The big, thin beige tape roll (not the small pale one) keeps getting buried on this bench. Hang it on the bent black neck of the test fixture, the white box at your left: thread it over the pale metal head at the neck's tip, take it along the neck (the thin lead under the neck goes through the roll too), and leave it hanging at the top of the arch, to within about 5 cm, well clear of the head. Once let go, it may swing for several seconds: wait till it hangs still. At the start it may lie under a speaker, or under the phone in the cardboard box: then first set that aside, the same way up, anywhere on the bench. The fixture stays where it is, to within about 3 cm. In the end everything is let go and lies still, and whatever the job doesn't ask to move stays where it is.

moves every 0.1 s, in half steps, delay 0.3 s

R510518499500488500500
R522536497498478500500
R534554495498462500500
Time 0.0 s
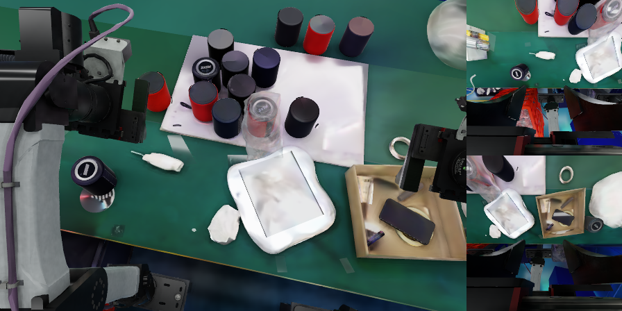C567 R587628294510587548598500480087 L452629322509589546598500481087

R538556497502452498500
R538556501506442497500
R537556503508438497500
R537556505510434497500
R537562505508434497500
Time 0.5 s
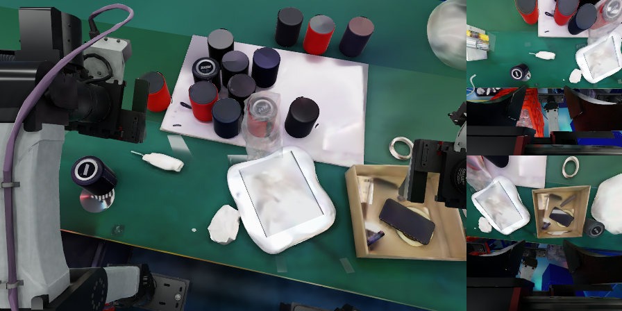C567 R593639292502590544600501493087 L452629322509589546598500481087

R537568507504432499500
R537570505502432500500
R537570503504434499500
R534572499502434502500
R532572498502436502500
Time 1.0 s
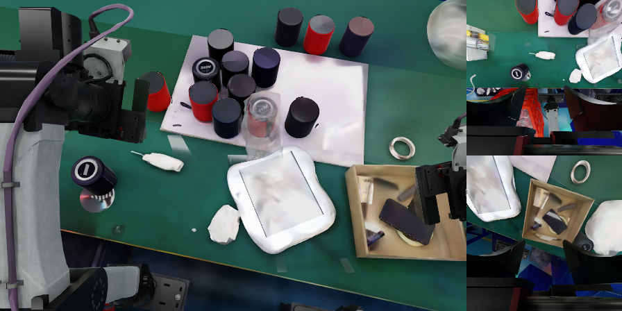C567 R601650290490590543597500523087 L452629322509589546598500481087

R530574498502436502500
R514552498503452504500
R510546497503456504500
R508542497503460504500
R509546495501462506500
